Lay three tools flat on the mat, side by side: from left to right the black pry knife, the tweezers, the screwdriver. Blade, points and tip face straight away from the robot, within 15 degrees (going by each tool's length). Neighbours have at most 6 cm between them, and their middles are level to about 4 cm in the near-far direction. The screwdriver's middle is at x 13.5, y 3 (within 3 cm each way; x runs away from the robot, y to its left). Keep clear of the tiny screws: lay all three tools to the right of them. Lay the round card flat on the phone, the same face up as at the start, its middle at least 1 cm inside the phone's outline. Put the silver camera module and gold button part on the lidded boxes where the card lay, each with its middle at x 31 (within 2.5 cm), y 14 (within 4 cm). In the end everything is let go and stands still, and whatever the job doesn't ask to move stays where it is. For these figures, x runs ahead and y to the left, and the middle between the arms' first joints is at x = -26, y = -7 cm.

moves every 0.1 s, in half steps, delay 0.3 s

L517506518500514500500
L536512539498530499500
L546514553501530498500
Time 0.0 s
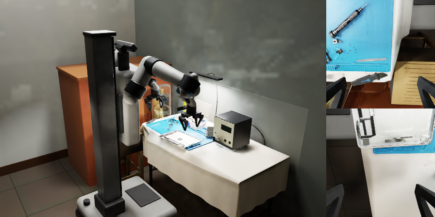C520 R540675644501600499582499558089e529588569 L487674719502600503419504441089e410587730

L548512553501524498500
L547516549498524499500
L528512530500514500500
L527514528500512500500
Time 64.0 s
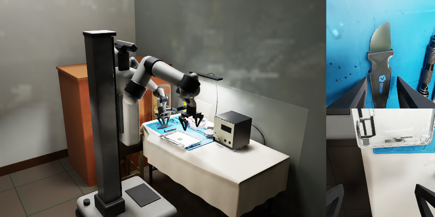C520 R540675644501600499582499558089e529588569 L503708725517596477554472421037e442598728

L500492500
L497486501
L496478507
L492474512
L491472535513512498500
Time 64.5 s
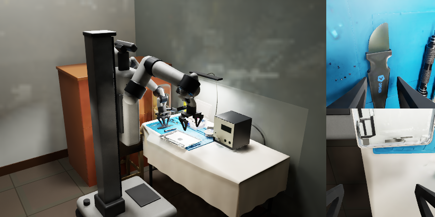C520 R540675644501600499582499558089e529588569 L503707725517596477553472420037e442598728

L492470556525522495500e498456493
L499478569525522493500e507462492
L511484577523520493500
L515490578521518494500
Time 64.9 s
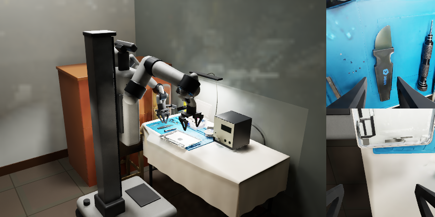C520 R540675644501600499582499558089e529588569 L502702729517597482548476416037e441594728

L504496546511510497500
L501500515513546498500
L502500501518590495500
L506496496521606494500
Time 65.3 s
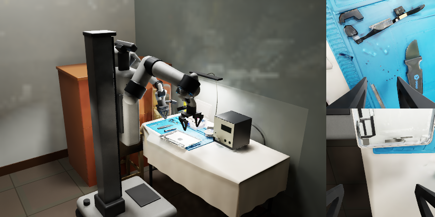C520 R540675644501600499582499558089e529588569 L502699743519598495536488407037e442588727

L509492497521604494500
L507494498521604494500
L506496496521606494500
L505496497520604496500e494496500
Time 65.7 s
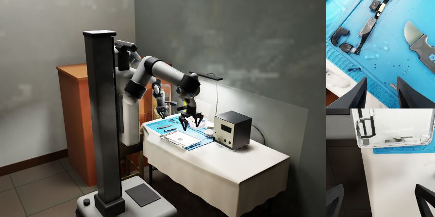C520 R540675644501600499582499558089e529588569 L502700745519598496474501403037e443584726

L505496504522604497500e493502502
L499498508521602494500
L491502510522602497500
L502500507523602495500
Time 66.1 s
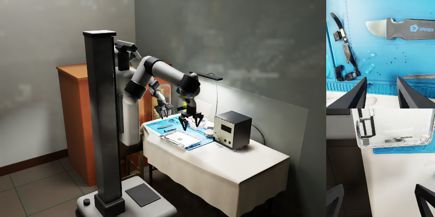C520 R540675644501600499582499558089e529588569 L503699743520598495413516453037e444582724

L513496500521604492500e517512499
L512496533523566495500e504516506
L507500568520526496500
L496506583521514499500
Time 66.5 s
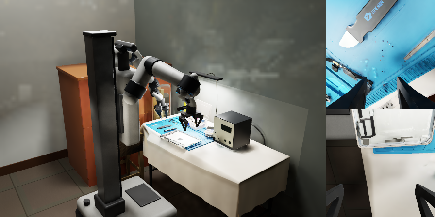C520 R540675644501600499582499558089e529588569 L502699744519598495407520530037e446583723

L504504546511510497500
L508508532511510499500
L506510540515512501500
L505506544515512499500e503520505
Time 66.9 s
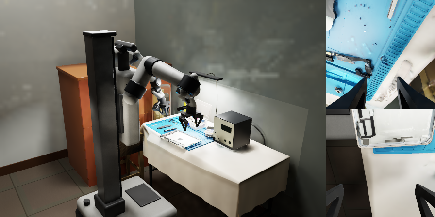C520 R540675644501600499582499558089e529588569 L503698756521598505417515554037e448585723

L503508537511510499500e498518506
L502508532509504499500
L496504524506502500500
L500508513506506500500
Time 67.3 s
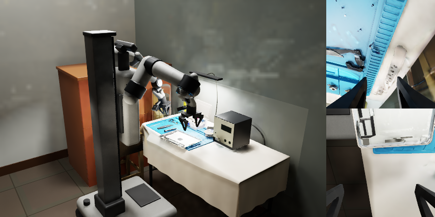C520 R540675644501600499582499558089e529588569 L505699763522597511423510563037e450588723

L504512514511508499500
L503514509511508499500
L502512507509506499500
L504510508509506499500
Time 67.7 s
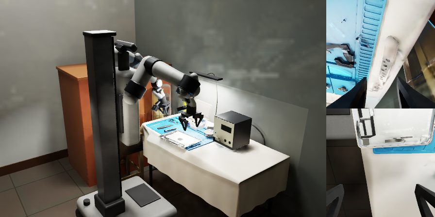C520 R540675644501600499582499558089e529588569 L504700767522596515425507566037e450589724

L505514504509508499500
L506514502508508501500
L503510499504504499500
L504504501e492506506
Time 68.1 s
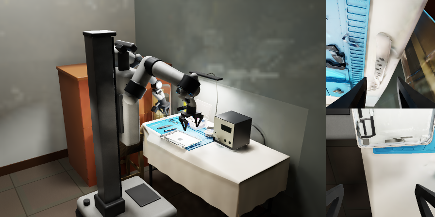C520 R540675644501600499582499558089e529588569 L504702769523595521428502569037e451590724

hold
L497504503
L493504502
L496504501
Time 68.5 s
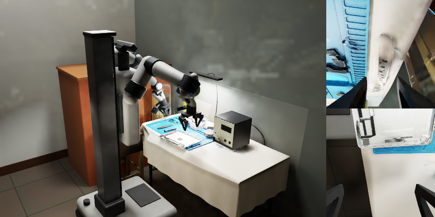C520 R540675644501600499582499558089e529588569 L506703769525594523430501572037e451591724

L497504503
L497502503
L497502503
L499502504
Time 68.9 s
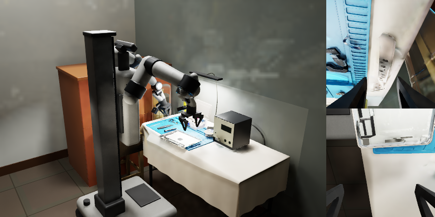C520 R540675644501600499582499558089e529588569 L505703769524594522430501572037e450592724

L499502504
L499502504
L499502504
L499502504
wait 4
L492506504501504503500
L485512506503508503500
L488512505502508501500
L494514498
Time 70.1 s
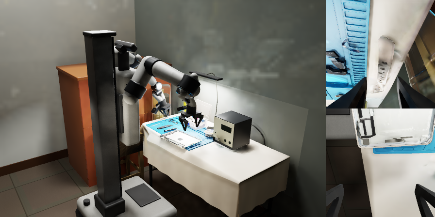C520 R540675644501600499582499558089e529588569 L505704769524594523430500572037e450592724

L499510502500504500500
L503510499
L504510495500504500500
L504512495
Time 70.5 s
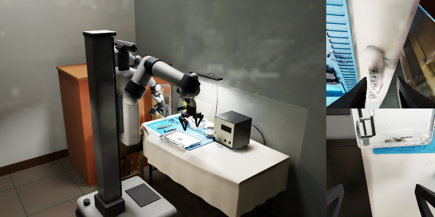C520 R540675644501600499582499558089e529588569 L502706770523594523433498574037e450593724

L503510499
L504506499
L504502499501502498495
L506500500501502498495
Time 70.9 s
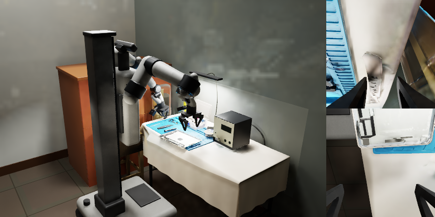C520 R540675644501600499582499558089e529588569 L502708770522595523434497575037e451595724

L505500497499502497490
L505500497499500497490
L504500499500500500490
L504498499500500500490
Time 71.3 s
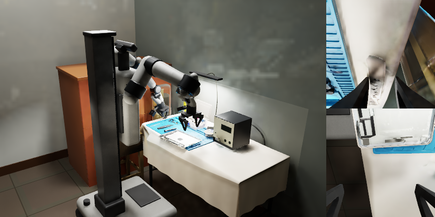C520 R540675644501600499582499558089e529588569 L502709770523595524435497576030e451596724

L505498497501500498490
L505498497499500497491
L503500497498500499495
L503500497498500499495
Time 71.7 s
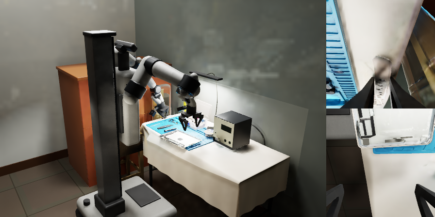C520 R540675644501600499582499558089e529588569 L502709770523594523435497576018e451596724

L503500499500500500495
L503500499500500500505
hold
L503498497
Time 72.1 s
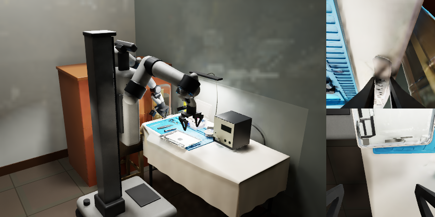C520 R540675644501600499582499558089e529588569 L502709770523594524435497576018e451596724

hold
L503498497
hold
L503496499
L503494499
L501490498
L501488496
L502478494
L497468495
L500460473498502499500
L503456451
L509470434499502497500e467458504
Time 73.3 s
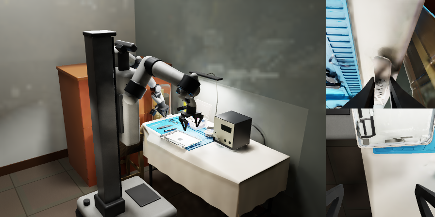C520 R540675644501600499582499558089e529588569 L503707769524594523435497576018e450593724

L513480435e471472505
L507488439501502498500
L505494434
L511492434
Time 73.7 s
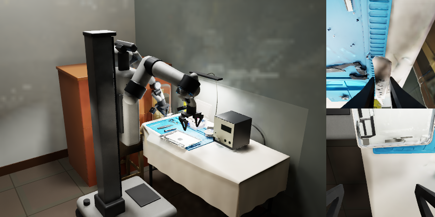C520 R540675644501600499582499558089e529588569 L504701758524595522437498577018e446585724

L511494432499502497500
L508496431e486496504
L508496429e485500506
L510496438499502497500
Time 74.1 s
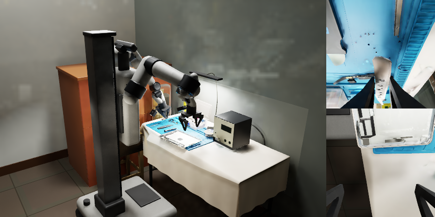C520 R540675644501600499582499558089e529588569 L505700744524595521438499578018e444582724

L505504439
L506504441501502498500
L504506449
L504512455
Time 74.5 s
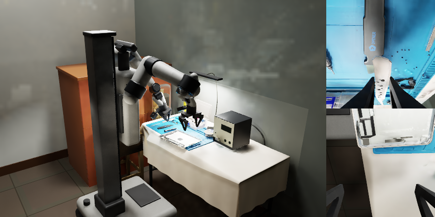C520 R540675644501600499582499558089e529588569 L507699731525595521439499579018e443581725

L503516465498502499500
L502518463e500522506
L500512475e496518507
L501512485
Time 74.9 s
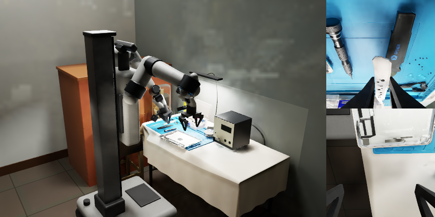C520 R540675644501600499582499558089e529588569 L508701722526594521440499580018e444583724

L500514494
L502514494500502500500
L503512497
L503510499
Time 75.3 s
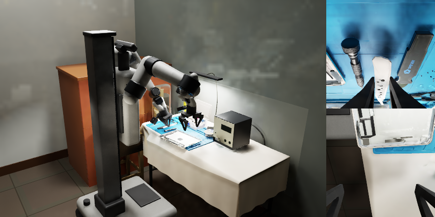C520 R540675644501600499582499558089e529588569 L508704718526595519441500580018e444586725

L503510499
L504510499
L504510501
L503506499501500498514
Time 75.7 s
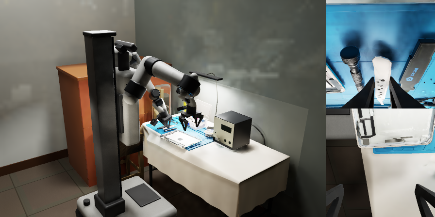C520 R540675644501600499582499558089e529588569 L507707717526595519441500581018e445588725

L502502501501500498511
L504498499501500498506
hold
hold
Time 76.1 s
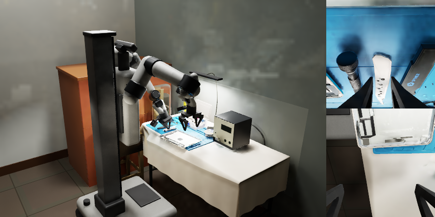C520 R540675644501600499582499558089e529588569 L508708717526595519441499581025e446589725

L503498497
L503498497
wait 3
L499494497
L497488497
L494480494
L492474499
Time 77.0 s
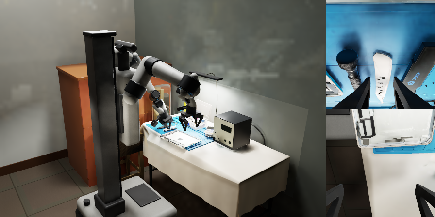C520 R540675644501600499582499558089e529588569 L508708717526594520441500581028e446589725

L486456498496498505500
L482442496492498512500
L485414501491500514540
L492394506491500514540
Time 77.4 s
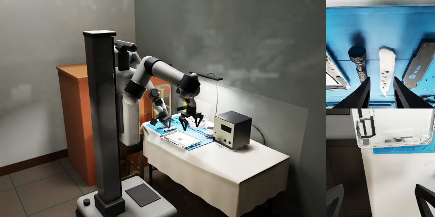C520 R540675644501600499582499558089e529588569 L507704715526595518442501581028e444585725

L496396511489498513540
L501408515490498511526e470456490
L500450513496500507514
L498486514
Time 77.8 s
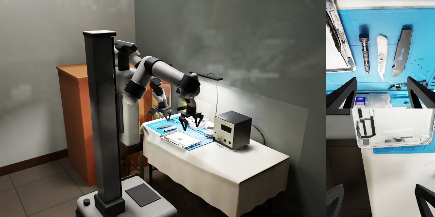C520 R540675644501600499582499558089e529588569 L504687714516598511442501581068e439574723

L491504503
L493502502
L492502504
L493502502
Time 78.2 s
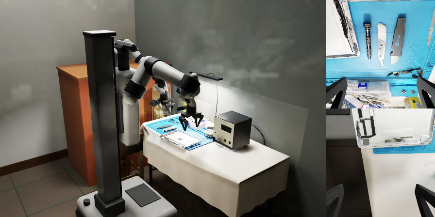C520 R540675644501600499582499558089e529588569 L505678715513599508442501581088e436569722

L493502502
L493502502
L493502502
L493502502
L495500503
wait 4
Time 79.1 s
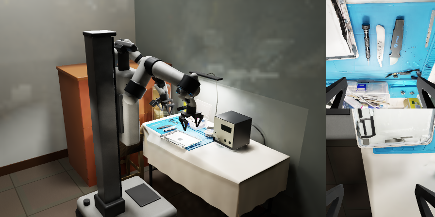C520 R540675644501600499582499558089e529588569 L504678716513599508442501581088e435569722

hold
hold
hold
hold
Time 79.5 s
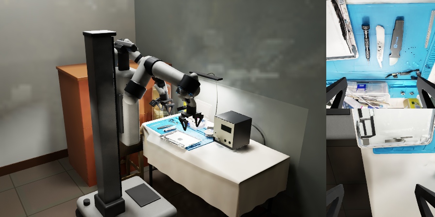C520 R540675644501600499582499558089e529588569 L504678716512599508442501581088e435569722

hold
hold
hold
hold
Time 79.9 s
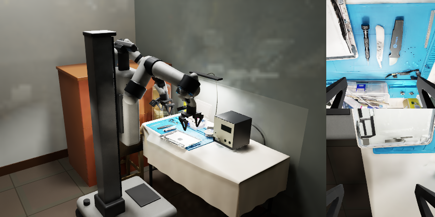C520 R540675644501600499582499558089e529588569 L504678716512599508442501581088e435569722

hold
hold
hold
hold
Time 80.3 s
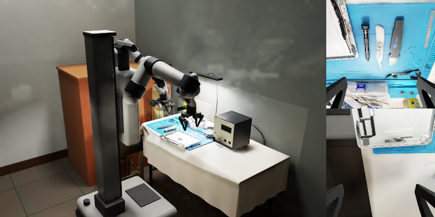C520 R540675644501600499582499558089e529588569 L504678716512599508442501581088e435569722

done
